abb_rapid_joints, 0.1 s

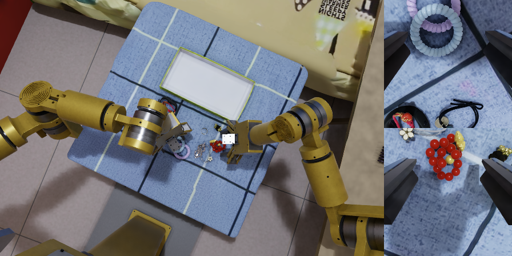R joints -22 71 37 -64 69 99 -63, 431 -128 49, -10 23 -97, 91 42 0, 58. L joints 13 103 -17 -58 -73 96 39, 364 21 38, -7 -9 -99, -85 53 1, 67. Camera 299 -74 1057, 13 6 -99, 42 -91 0
T_ROB_R: MoveAbsJ [-22.4,71.4,37.4,-63.5,69.2,99.4,-63.0], vmax, fine, tool0;
T_ROB_R: g_MoveTo 58.0;
T_ROB_L: MoveAbsJ [12.9,102.6,-16.5,-57.9,-73.2,95.7,39.3], vmax, fine, tool0;
T_ROB_L: g_MoveTo 67.2;

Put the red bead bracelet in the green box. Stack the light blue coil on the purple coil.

T_ROB_R: MoveAbsJ [-22.4,71.5,37.3,-63.7,69.1,99.5,-63.2], vmax, fine, tool0;
T_ROB_R: g_MoveTo 57.3;
T_ROB_L: MoveAbsJ [12.8,102.3,-16.5,-57.9,-73.1,95.6,39.1], vmax, fine, tool0;
T_ROB_L: g_MoveTo 66.2;
